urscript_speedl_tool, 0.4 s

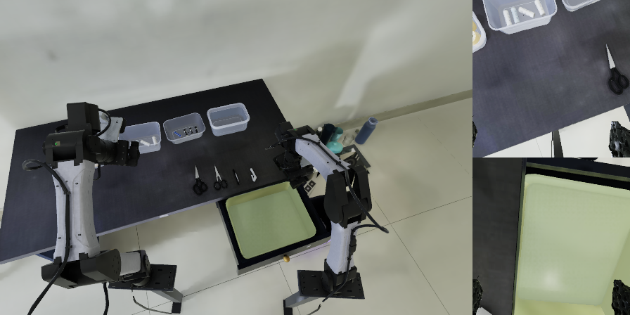R 218 883 488, 7 100 -2, 44 -5 -90, 92. L -320 644 428, 1 86 51, 100 1 -5, 94. Camera 960, 2 84 55, 100 -2 0

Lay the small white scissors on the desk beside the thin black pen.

speedl(in_tool([0.000, 0.000, -0.002, 0.00, 0.01, -0.01]), a=5) # right
rq_move(6) # right
speedl(in_tool([0.000, 0.000, 0.000, 0.00, 0.00, 0.00]), a=5) # left
rq_move(0) # left
